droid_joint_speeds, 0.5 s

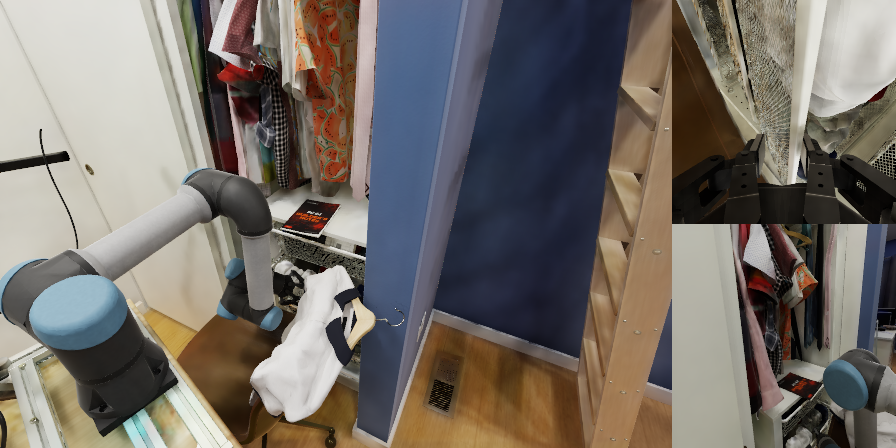R joints -165 -3 99 -227 -126 -91, 571 140 -264, 66 -44 -61, 73 21 65, 32. Camera 24 -549 636, 60 57 -56, 68 -73 -1

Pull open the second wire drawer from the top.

[0.00, 0.00, 0.02, -0.03, 0.00, 0.00, 0.62]
